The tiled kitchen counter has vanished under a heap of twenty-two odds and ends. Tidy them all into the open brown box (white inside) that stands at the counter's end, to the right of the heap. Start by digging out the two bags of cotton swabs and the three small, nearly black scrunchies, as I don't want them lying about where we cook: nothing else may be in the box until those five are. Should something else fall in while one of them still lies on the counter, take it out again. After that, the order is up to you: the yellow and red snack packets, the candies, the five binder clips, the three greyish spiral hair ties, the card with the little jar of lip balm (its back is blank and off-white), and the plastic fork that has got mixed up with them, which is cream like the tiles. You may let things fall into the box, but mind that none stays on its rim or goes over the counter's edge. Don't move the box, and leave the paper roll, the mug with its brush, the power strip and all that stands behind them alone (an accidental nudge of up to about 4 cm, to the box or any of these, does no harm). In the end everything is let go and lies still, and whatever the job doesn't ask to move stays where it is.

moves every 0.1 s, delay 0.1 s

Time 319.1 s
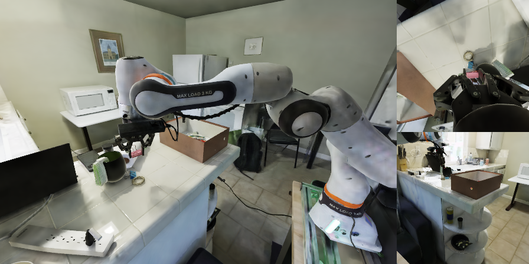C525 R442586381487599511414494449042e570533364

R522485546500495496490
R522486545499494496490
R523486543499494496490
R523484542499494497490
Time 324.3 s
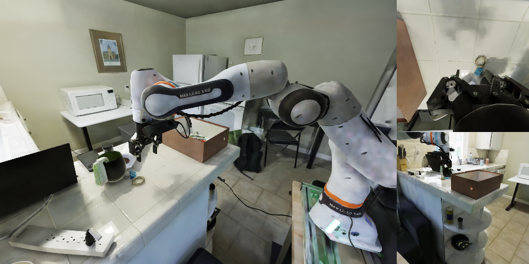C525 R449597389492600502440497420075e573529369

R497498478
R498498479499499498500
R498497481
R499497485
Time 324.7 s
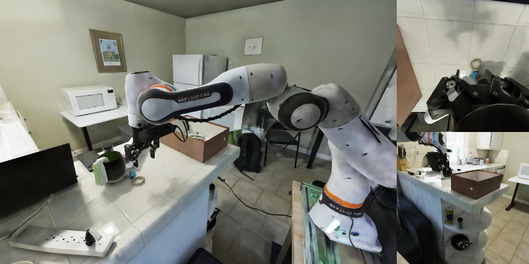C525 R447599383494600501440497420075e571531367

R499496487499499499500
R499496489
R500495489
R500495488
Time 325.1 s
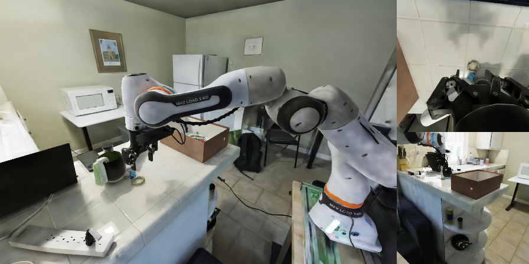C525 R446600379494600501441497419075e570533366

R501494490499499499500
R501493492
R502492495
R502492497
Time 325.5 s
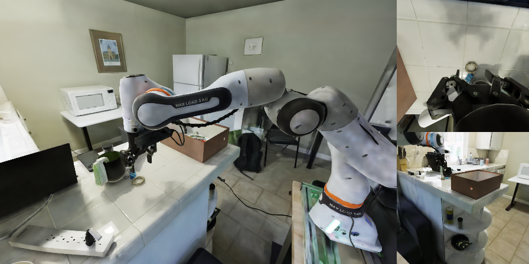C525 R446601377494600501441497419075e570534366

R502492497
R503492497
R502493497
R502495499
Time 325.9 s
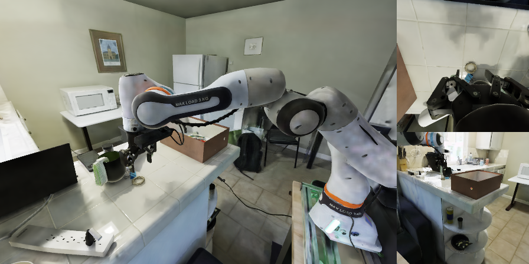C525 R446600377495600501441498419075e569534366

R501498500
hold
hold
hold
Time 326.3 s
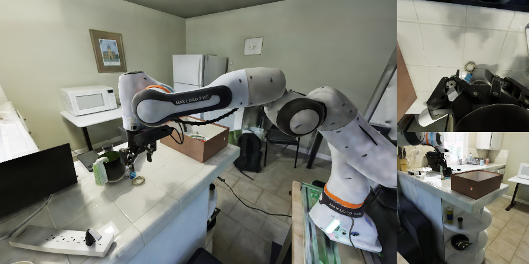C525 R446599377495600500441497419075e569534366

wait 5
R495508502501499501500
R490517503501498502500
R485528504502497503500
R480535505503496505500
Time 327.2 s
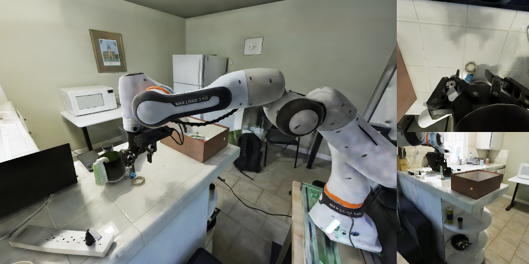C525 R446601377495600501441498419075e569535366

R482528504503496505500
R484526503502496504500
R487522501501497504500
R488519501501497504500
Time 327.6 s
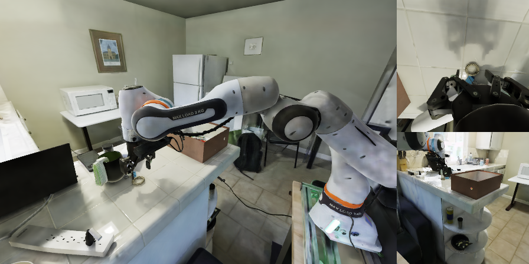C525 R443610378494600502442498418075e567539366

R489518501501497503500
R492516500501497503500
R492514500501497503500
R492512500501498503500
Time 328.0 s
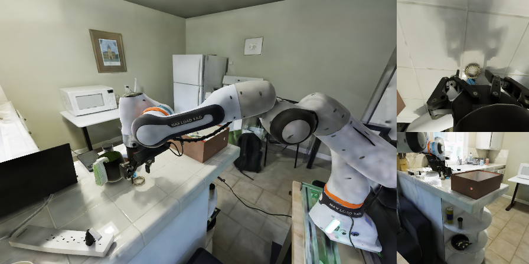C525 R442615378493600503443498418075e566541366

R494509500500498502500
R494508500500498502500
R493509500500498502500
R493508500500498503500
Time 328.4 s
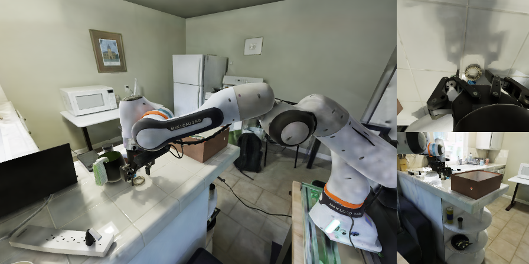C525 R442618378494600503443499418075e566542366

R492507500500498503460
R492505500500498503460
R493504500500498503460
R493503500500498503460
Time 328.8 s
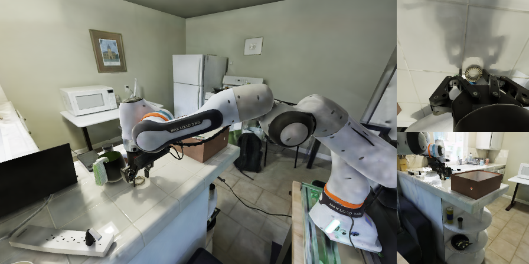C525 R442619378494600503443499418057e566543366

R494505499500498502460
R495505499500498502460
R495505499500498502460
R495505499500498502460
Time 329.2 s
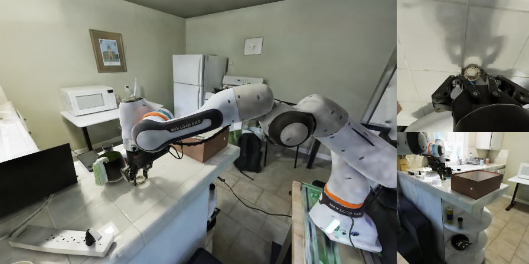C525 R441619379493600503443499418051e566543366

R496505499
R498506499
R499506499
R500506499
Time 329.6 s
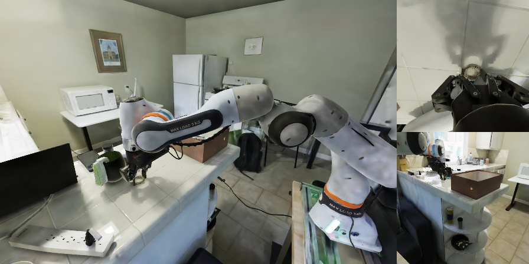C525 R440618379492600503444498417051e566543366

R500506499
R500506499
R501497499
R501488499
R502472499500500501490
R503456499
R504435499500500503490
R506419499500500504490
R510411502501499503490
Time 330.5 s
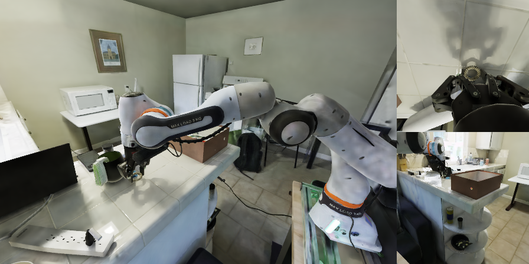C525 R438612378488599503445496417051e566541366

R514430502
R517433505501498500490
R519448519502496499490
R522456532503495497490
